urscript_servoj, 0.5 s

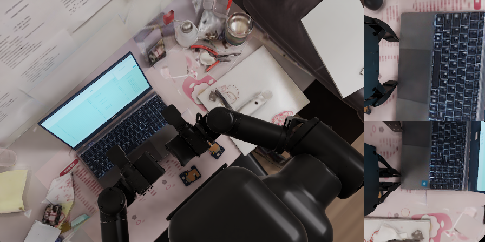R joints 11 -19 24 -107 -92 58 -80, 247 -114 19, 9 -1 -100, -6 -100 0, 13. L joints -3 23 -38 -95 102 55 80, 263 88 -4, 1 -1 -100, -4 -100 1, 105. Camera 164 0 1205, 13 -12 -98, -70 -72 0
servoj([0.1961, -0.3241, 0.4197, -1.8759, -1.6023, 1.0165, -1.3987]) # right
rq_move(222) # right
servoj([-0.0532, 0.3941, -0.6554, -1.6513, 1.7770, 0.9547, 1.3920]) # left
rq_move(0) # left

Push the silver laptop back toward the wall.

servoj([0.1132, -0.3431, 0.4513, -1.8184, -1.6365, 1.0139, -1.3880]) # right
rq_move(225) # right
servoj([-0.1001, 0.3782, -0.6557, -1.6007, 1.7821, 0.9497, 1.3933]) # left
rq_move(1) # left
